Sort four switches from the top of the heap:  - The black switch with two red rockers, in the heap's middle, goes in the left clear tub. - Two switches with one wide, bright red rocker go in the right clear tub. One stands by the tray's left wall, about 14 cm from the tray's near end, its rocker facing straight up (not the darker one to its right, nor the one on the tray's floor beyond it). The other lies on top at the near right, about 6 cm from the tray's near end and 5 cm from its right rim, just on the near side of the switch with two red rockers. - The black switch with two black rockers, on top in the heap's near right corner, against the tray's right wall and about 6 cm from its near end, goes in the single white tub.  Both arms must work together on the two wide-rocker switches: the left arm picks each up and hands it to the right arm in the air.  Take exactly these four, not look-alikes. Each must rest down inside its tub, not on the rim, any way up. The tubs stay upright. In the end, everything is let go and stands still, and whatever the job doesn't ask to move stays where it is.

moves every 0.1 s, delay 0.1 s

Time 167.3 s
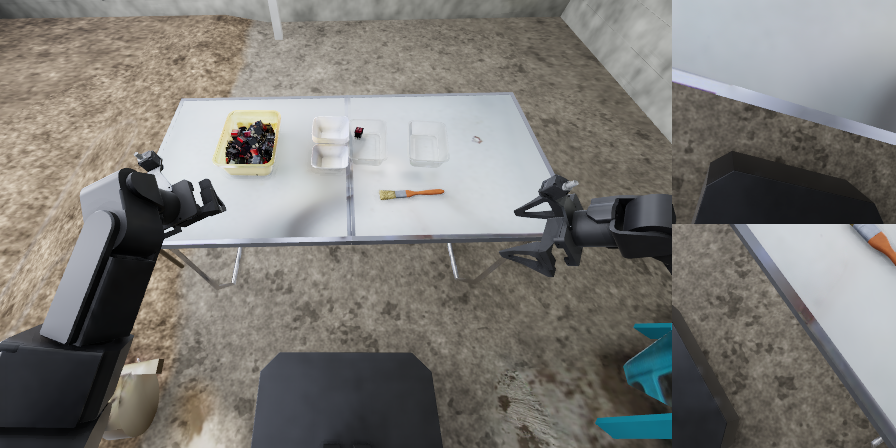C560 R582615310446577534553501585099e632574223 L434619321513592536591475533099e409596233

B521499500
B521499500
B520499500
B520499500
B520498500
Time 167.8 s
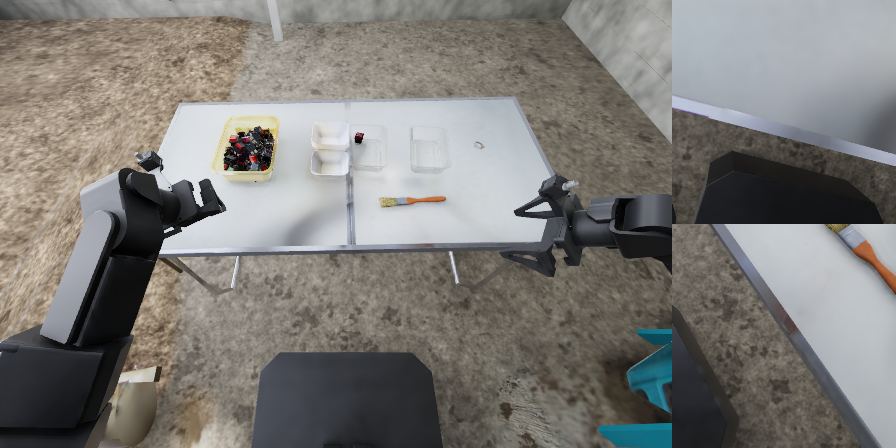C561 R581613311445577534553501585099e631572224 L433617321513592536591475533099e408594233

B521498500
B521498500
B521499500
B521499500
B521499500
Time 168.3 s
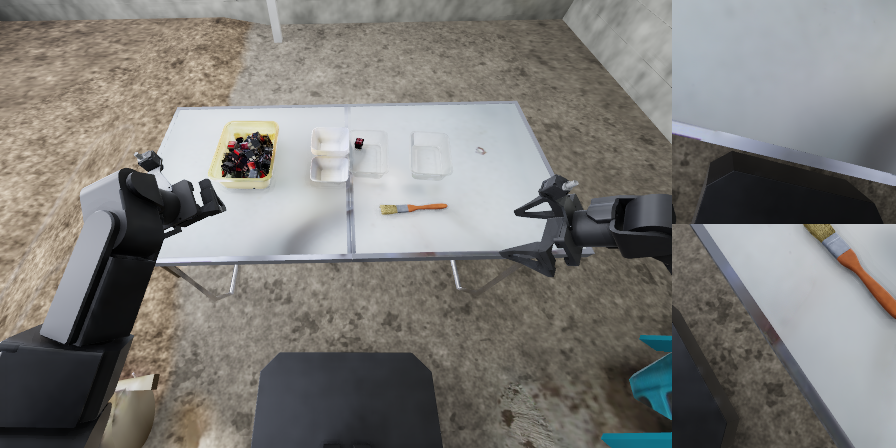C560 R578613312446577534554501584099e628572225 L430617323513592536591475532099e404594235

B520499500
B520499500
B520499500
B521499500
B521498500
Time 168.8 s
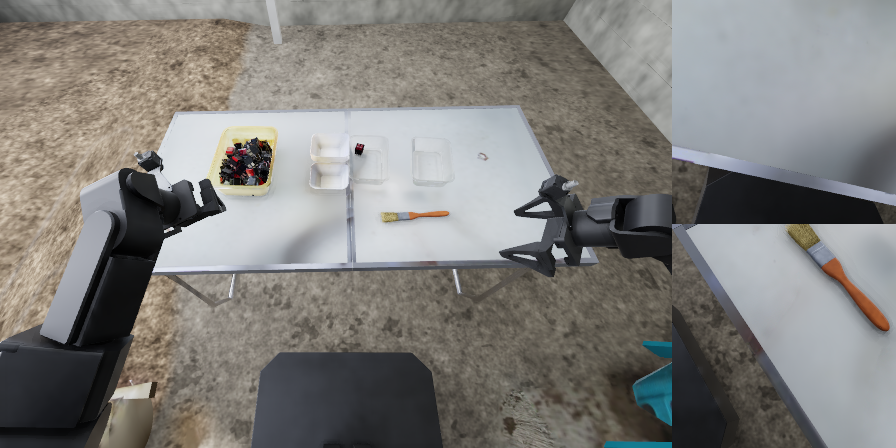C560 R579613311446577534554501584099e629572224 L431617324513592536591475532099e405594236

B521498500
B521498500
B521499500
B521499500
B521499500
